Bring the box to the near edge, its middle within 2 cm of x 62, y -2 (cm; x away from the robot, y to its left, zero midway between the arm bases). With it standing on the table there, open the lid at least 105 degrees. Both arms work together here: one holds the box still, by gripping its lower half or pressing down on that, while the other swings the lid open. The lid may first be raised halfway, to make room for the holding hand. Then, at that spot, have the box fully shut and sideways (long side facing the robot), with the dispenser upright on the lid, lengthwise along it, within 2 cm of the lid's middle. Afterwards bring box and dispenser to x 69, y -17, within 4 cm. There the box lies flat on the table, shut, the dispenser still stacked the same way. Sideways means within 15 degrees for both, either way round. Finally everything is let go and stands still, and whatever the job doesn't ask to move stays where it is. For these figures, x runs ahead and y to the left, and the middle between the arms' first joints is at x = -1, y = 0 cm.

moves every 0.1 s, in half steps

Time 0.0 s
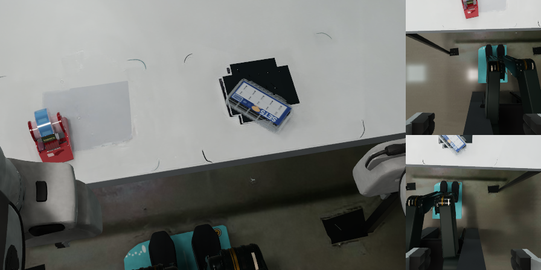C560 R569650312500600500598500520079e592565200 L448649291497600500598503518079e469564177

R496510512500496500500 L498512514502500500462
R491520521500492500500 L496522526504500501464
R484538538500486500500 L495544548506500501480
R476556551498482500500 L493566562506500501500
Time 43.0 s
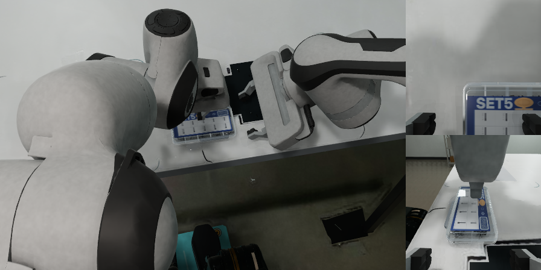C560 R521722381424563487484501599077e612622308 L487719377500600500599500516078e468601281

L430430469500492502500
L421438464498492502500
L411442460496490501500
L431454463496494499500
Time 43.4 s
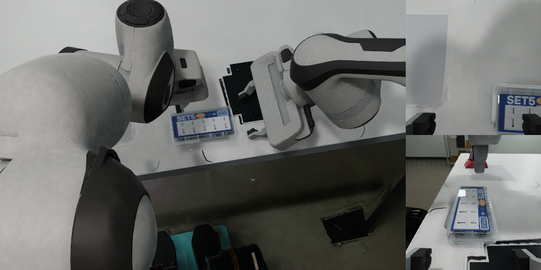C560 R521722381424563487484501599077e612622308 L477712376499600501598500521077e464595278

L429454463496494499500
L427452463496494499500
L419448461496494499500
L437454464
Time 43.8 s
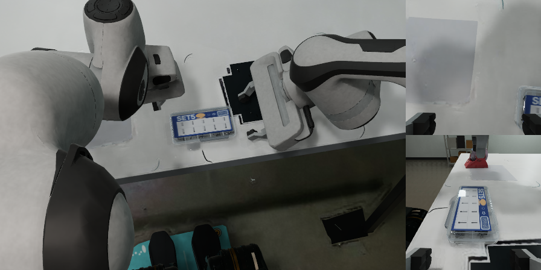C560 R520723381424563487484501599077e612622308 L466708375500600501597500525077e460592276

L429458463496496499500
L425462462496494499500
L415466461496494499500
L435470464
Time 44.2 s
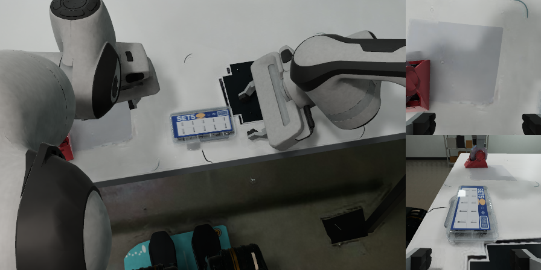C560 R521723381424563487484501599077e612622308 L455705373499600501596500528077e456589274

L431474463496496499500
L427478463496494499500
L417480461496492499500
L432480465496494499500
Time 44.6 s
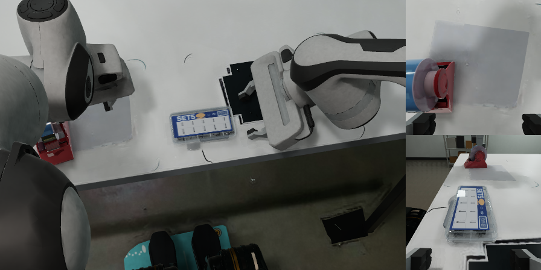C560 R521723381423563487484501599077e612622308 L443705371499600501595501532077e453589273

L436480466
L446480468498496498500
L452480468
L456480469498496498500
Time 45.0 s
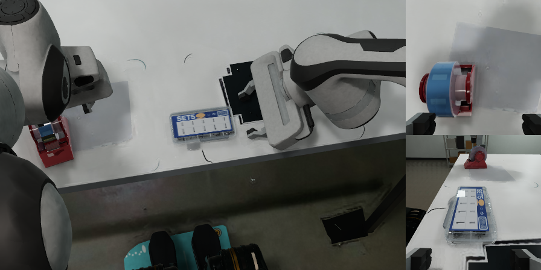C560 R520723381423563487484501599077e612622308 L435705370499600500594501535077e450589272

L462480470
L472480473
L478480474
L482480475
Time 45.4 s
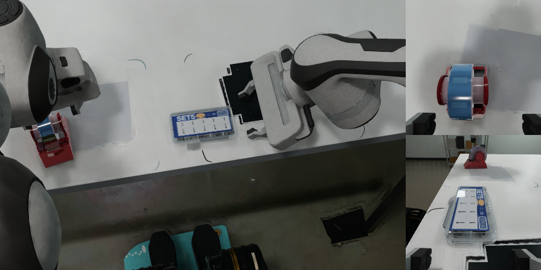C560 R520723381423563487484501599077e612622308 L430705369499600500593501536077e448589272

L484480475498500500500
L481480477
L481482477498498498500
L483482477
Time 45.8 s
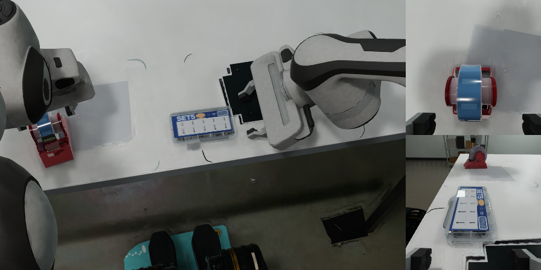C560 R520723381423563487484500599077e612622308 L427705368499600500593501537077e447589272

L489480478
L493480479
L499480482
L501482482
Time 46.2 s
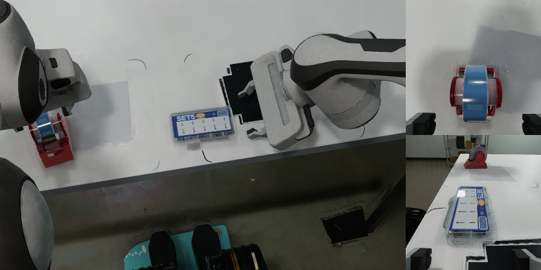C560 R520723381423563487484500599077e612622308 L426705368499600500593500537077e447588271

L501480482
L501482482
L501486482
L500490488
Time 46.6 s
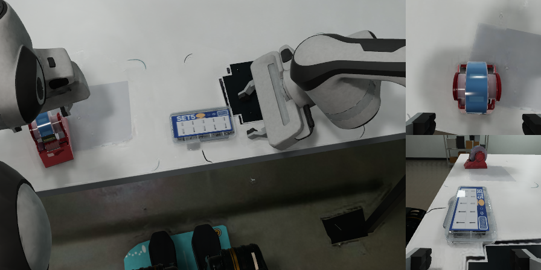C560 R520723381423563487484500599077e612622308 L426703366500600500593500537077e447587270

L499498492
hold
L500506502
L499506504
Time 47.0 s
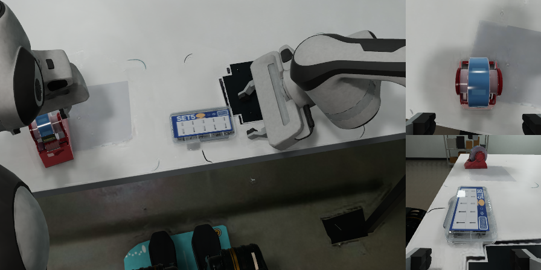C560 R520723381423563487484500599077e612622308 L426702365500600499593500537077e447586269

L499504506
L499504506
L499504506
L499504506
L499504506
L499504506
R500500500 L498508512
R498500500 L498514516
R496502499 L494524525
R496504499 L491532535
R494506499 L488542541
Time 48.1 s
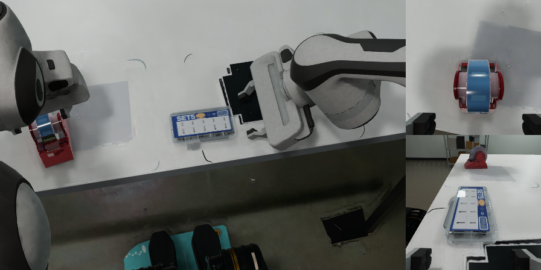C560 R520723381423563487484501599077e612622308 L426704366500600499593500537077e447587270

R492506499 L487548543
R490506499 L489552535
R490508500 L490550529
R490508502 L491546521
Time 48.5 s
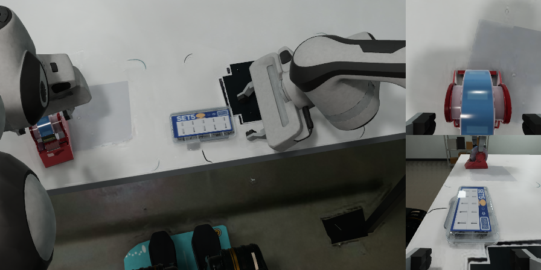C560 R520723381423562487484501599077e612623308 L425712369501600499593500537077e445593275

R488508502 L492540515
R485508504 L492528513
R483508504 L494518511
R481508503 L494508511
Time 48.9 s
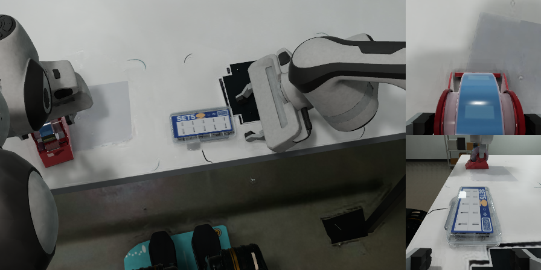C560 R519724380423562486483501599077e612624308 L425716370501600498593500537077e445596277

R477508505 L494502511
R477508505 L494500511502500502495
R475508506 L495500509502500502495
R474508508 L495502507502500502491
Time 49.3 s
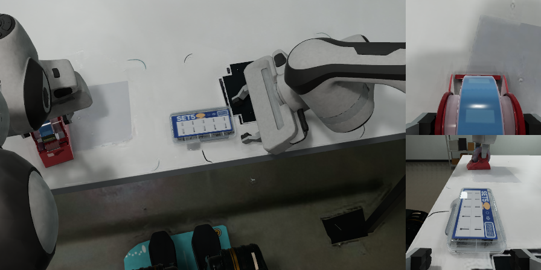C560 R517724379423562485482501598077e611624309 L425716370501600499593500537069e445597277

R476508511503504496500 L497504506502500502491
R476508511503504496500 L499504504500500502495
R476508511503504496500 L500504502500500502491
R476508511503506496500 L502492500500500502495
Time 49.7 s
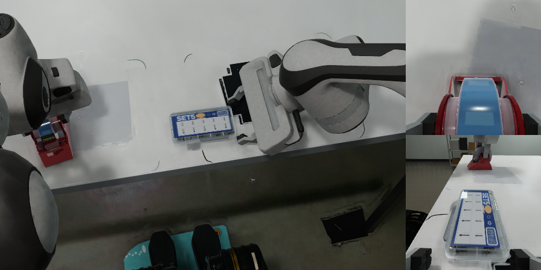C560 R515724379423562485482501598077e610624309 L424716371501600500593500537064e445597277

R476508511503506496500 L502482500500500502495
R478508511503506496500 L502466500500500502495
R482508509 L500456498500500502506
R484508510 L501448496
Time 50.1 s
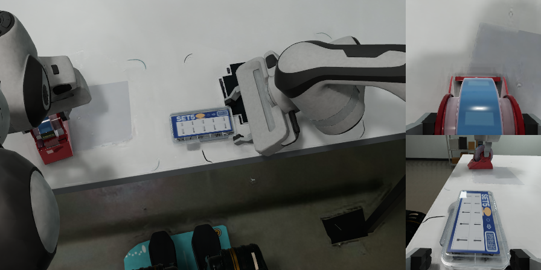C560 R513724379423562486482500598077e609624310 L424715372500600501593500537064e445597277

R488508510 L501444492
R488508510 L504446488
R488506510 L504454484
R488506510 L505458483
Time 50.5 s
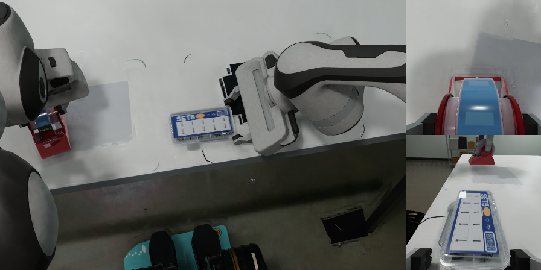C560 R513724379423562486482499598077e609624310 L424711373500600502593500537064e445595276

R489506508 L505460483
R493506507 L505458481
R497504506 L505458481
R504504503 L505462481
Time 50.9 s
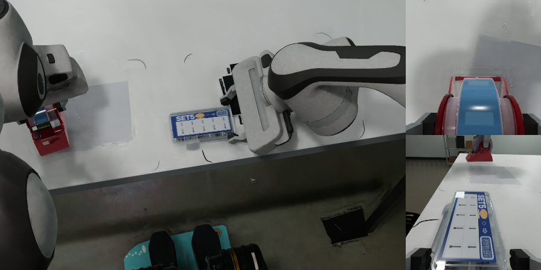C560 R511725380423563488484499599077e607625310 L424709373500600501593500537064e445594275

R506502501 L505466481
R506502499 L505472481
L505474479
L505476479
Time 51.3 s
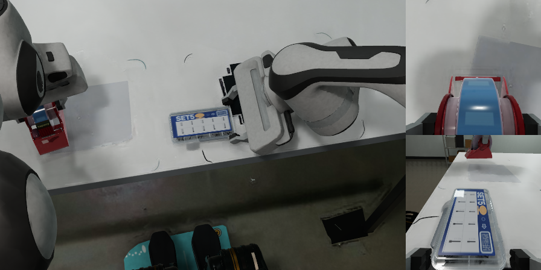C560 R512725380424563488484500599077e607625310 L424708373500600501593500537064e446593275

L505476479
L505476481
L505482483
L504490486
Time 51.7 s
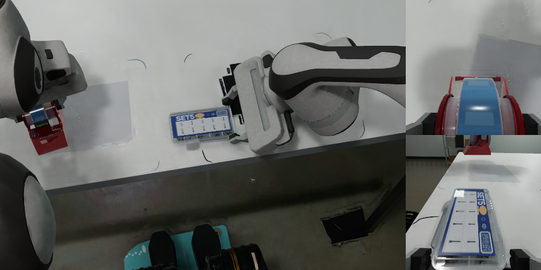C560 R512725380424563488484500599077e607625310 L424705372500600500593500537064e446591273

L503498492
L501504496
L500508502
L499506506
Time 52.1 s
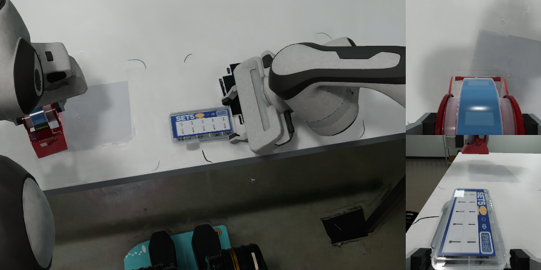C560 R512725380424563488484500599077e607625310 L425704370500600499593501537064e446590273

L499504508
L499504508
L499504508
L499504508
L499504508
L497504508
L497504508
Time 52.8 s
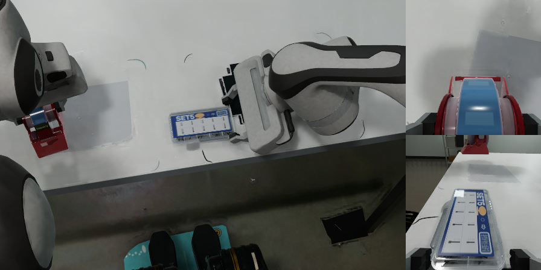C560 R512725380424563488484499599077e607625310 L425704370500600499593500537064e446590273

L497504506
L497504506
L497504506
L497502504
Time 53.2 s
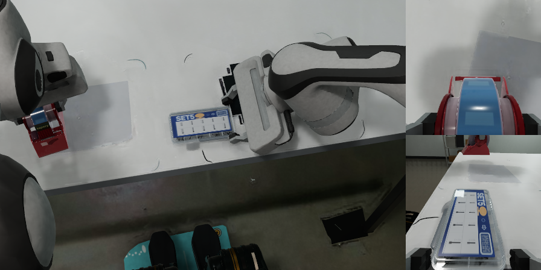C560 R512725380424563488484500599077e607625310 L425705371500600500593500537064e446590273

hold
hold
hold
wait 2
L510498500498506500500
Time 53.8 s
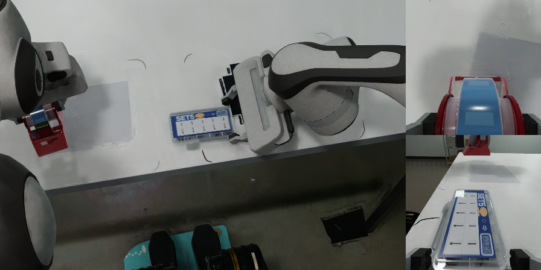C560 R512725380424563488484500599077e607625310 L424705371499600500593501537064e446591273

L518498501498512500500
L542498502498526498500
L562498503498540498500
L580498504498552498500
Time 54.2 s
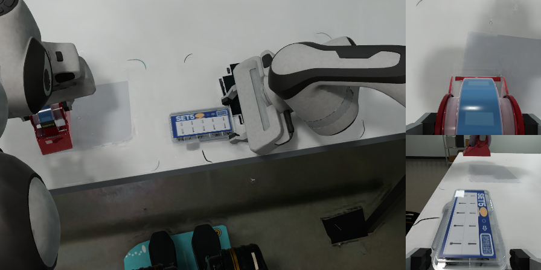C560 R512725380424563488484500599077e607625310 L429705372499600500596502526064e447591273

L589498503498556498500
L591500500498560498500
L590500495498560498500
L588500493498562498500
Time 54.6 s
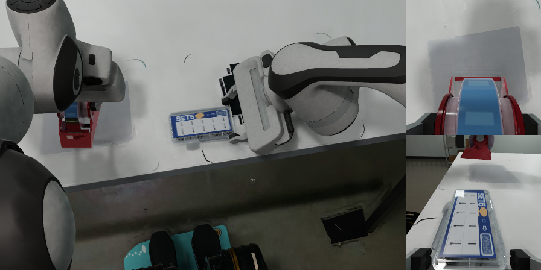C560 R512725380424563488484500599077e607625310 L442705374498600500600502499064e450591274

L586500493498562498500
L586500493498562498500
L588500493498560498500
L588502493496560497500
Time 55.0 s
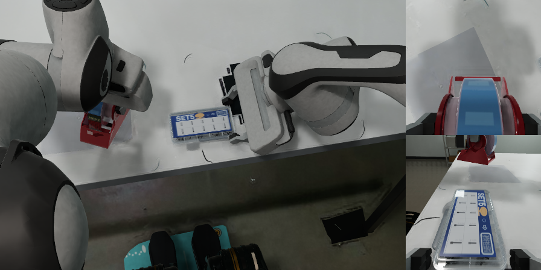C560 R512725380424563488484500599077e607625310 L455705375498600501595502470064e453591275

L588502493496562497500
L588502493496562497500
L586500495496562497500
L585500499496562497500
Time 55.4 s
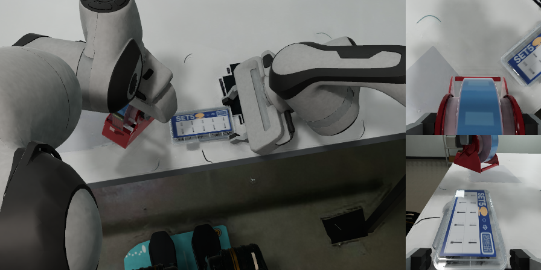C560 R512725380424563488484500599077e607625310 L468705375499600501583502444064e455591275

L585498501496562497500
L586498505496562497500
L586498505496560497500
L588500507496560499500
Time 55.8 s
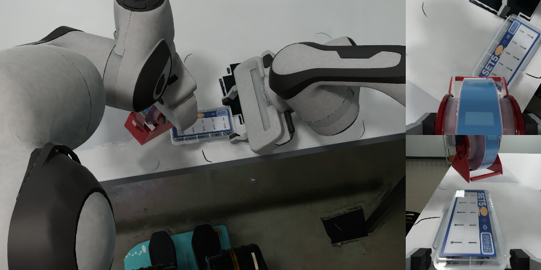C560 R512725380424563488484500599077e607625310 L480705376499600501563502422064e458593276

L588500507496562499500
L588500507496562499500
L588500507496562497500
L582502508496558497500
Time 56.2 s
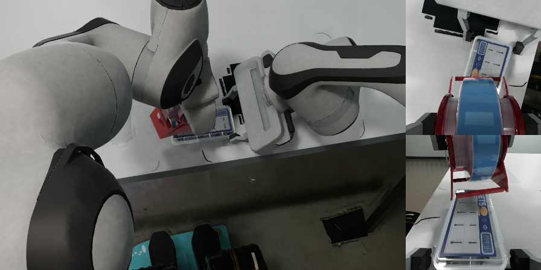C560 R512725380424563488484500599077e607625310 L493705377499600501538502408064e461595278

L575504509496554497500
L555514508496542497500
L540520506496530497500
L522526503496520497500
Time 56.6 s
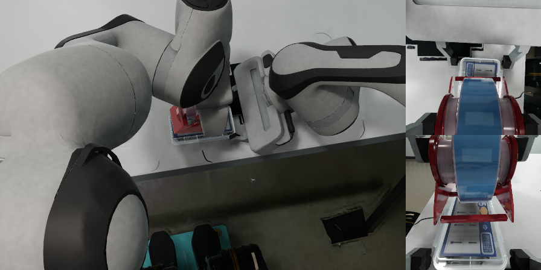C560 R512725380424563488484500599077e607625310 L501707378499600501521501402064e464598280

L512526502496512497500
L508522503498510498500
L508516503498508498500
L508510503500508498500
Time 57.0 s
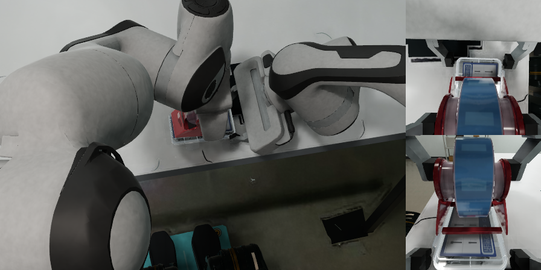C560 R512725380424563488484500599077e607625310 L501710378499600500519500402064e464601282

L508508503500506498500
L508508501500506498500
L508508501500506498500
L508508499500506498500
L508508499500506498500
L508508499500506498514
L508508499500506498514
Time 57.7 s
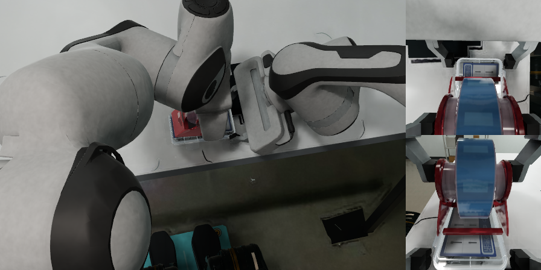C560 R512725380424563488484500599077e607625310 L501711378499600500518501402072e464601282

L508508499498504498511
L504504499
hold
L500492502
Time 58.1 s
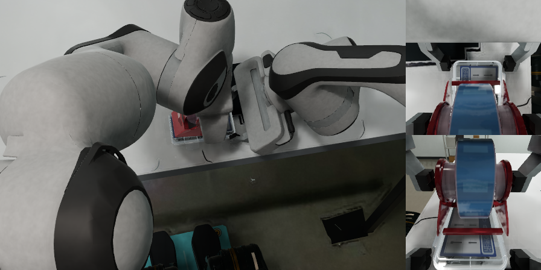C560 R512725380424563488484500599077e607625310 L502713378499600500516500401077e464602282

L500484500
L500478498
L499464492
L500448488
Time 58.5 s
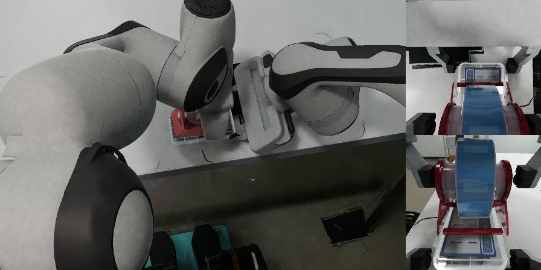C560 R512725380424563488484500599077e607625310 L502711379500600501516501401077e464602282

L491430478
L484416471
L462412454
L443414435
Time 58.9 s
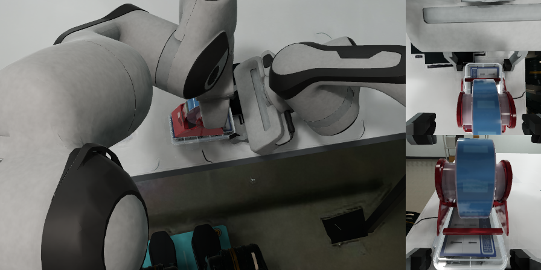C560 R512725380424563488484500599077e607625310 L501701380499600503516503401077e463597279

L432432425494498499500
L435448421494498499500
L444462427494498499500
L460472433494498497500
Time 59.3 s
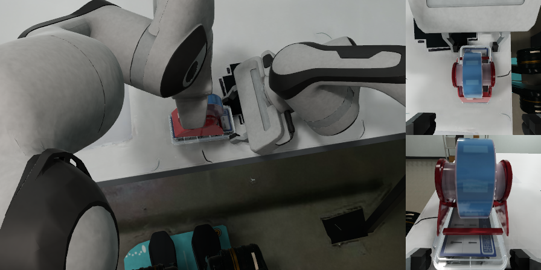C560 R512725380424563488484500599077e607625310 L492694374498600501516502401077e459589274

L472478443
L481484451
L484484457
L484486459
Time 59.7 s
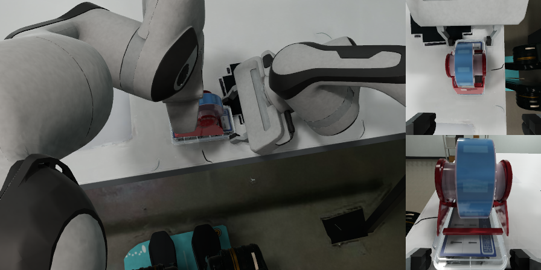C560 R512725380424563488484500599077e607625310 L489692372498600501515501401077e458586271

L482484459
L482484459
L482484461
L487486464
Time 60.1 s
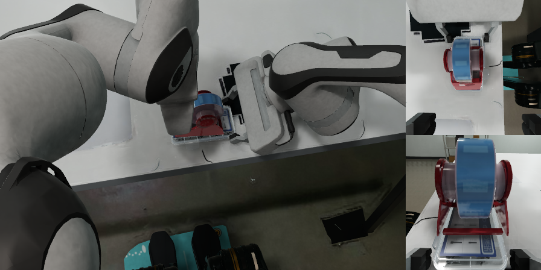C560 R512725380424563488484500599077e607625310 L487691370498600501515501401077e457584270

L491488466
L495490467
L497492469
L496494471
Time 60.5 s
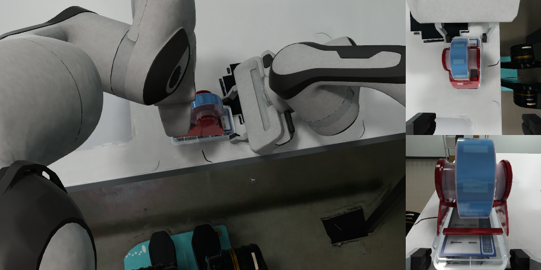C560 R512725380424563488484500599077e607625310 L487690369499600501516501401077e457583268

L496496475
L498500484
L499502492
L502504500
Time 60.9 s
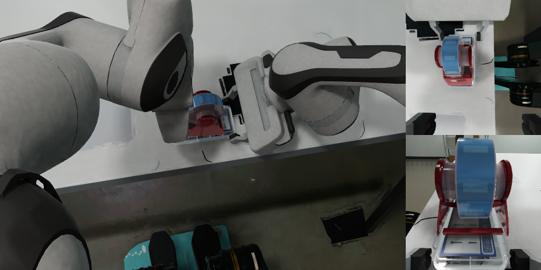C560 R512725380424563488484500599077e607625310 L486689365499600500516500401077e457581266

L501504504
L501504506
L501504506
L501504506
L501504506
L501504506
L501504506
L501504506
R500500502500500502493 L501504506
R500500502500500502493 L501504506
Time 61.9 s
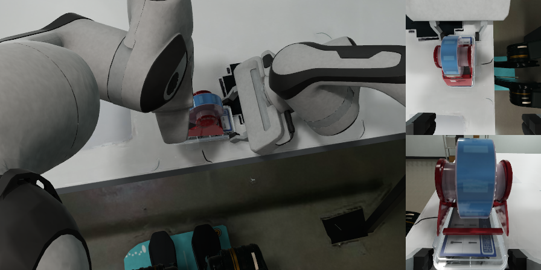C560 R512725380424563488484500599071e607625310 L486690365500600500516500401077e457581266

R500500502500500502486 L501502506
R500500502500500500486 L501500506
R500500502500500502493 L501500504
R500500502500500502493
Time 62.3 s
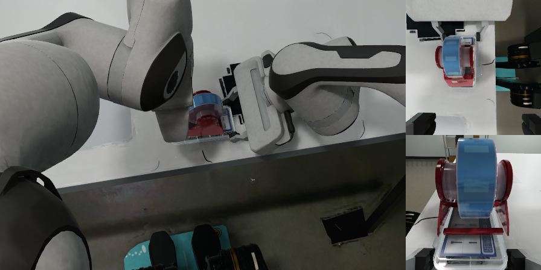C560 R512725380424563488484500599070e607625310 L486690366500600500517500401077e456581267

R500498502500500500493
R500496502
R507494507
R514490512
R531488523
R546486531
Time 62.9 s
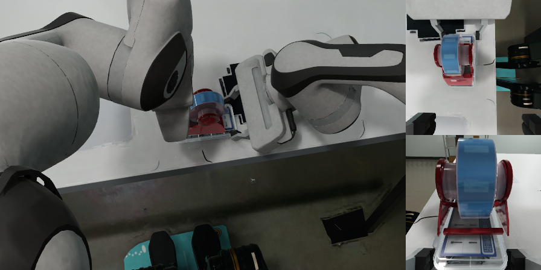C560 R513724381423563488484500599070e608625310 L486690366500600500517500401077e456581267

R560488542
R570492547498498500490
R573494550
R573496552
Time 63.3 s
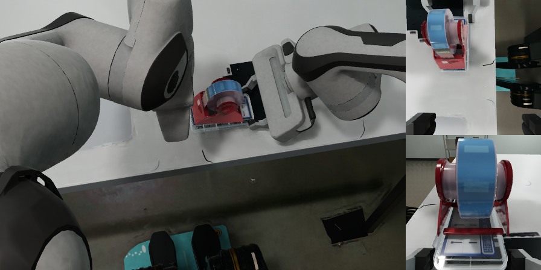C560 R523723387423562487484501599070e611625309 L487690366500600500516500401077e456581267

R571498553
R567500553500496498490
R565502552
R565504554
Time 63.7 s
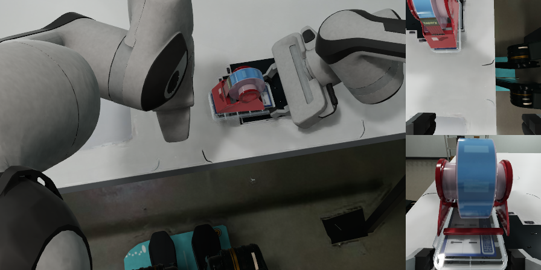C560 R534722394424563486482501598070e612626309 L487690366500600500516500401077e457581267

R565506554
R563508552
R554510547
R546510541
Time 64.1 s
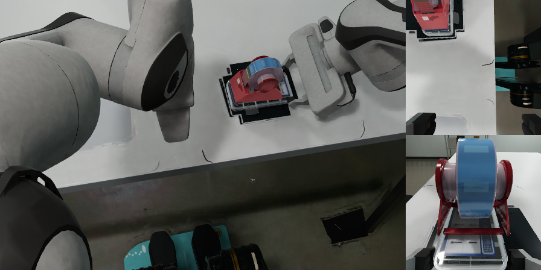C560 R543723400424563486482501598070e613629309 L487690366500600500516500401077e457581267

R530512531
R519514523502498500490
R508514515
R502514510
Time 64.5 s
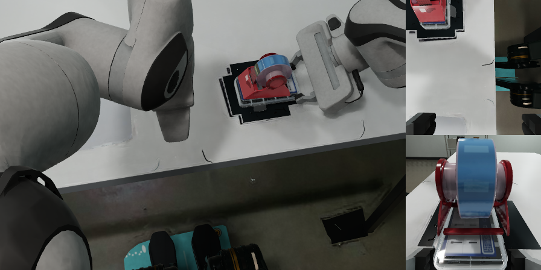C560 R546724403423562486482500598070e613632309 L486690366500600500516500401077e457581267

R499510508
R497508508
R497504510
R497504510
R497504510500498498514
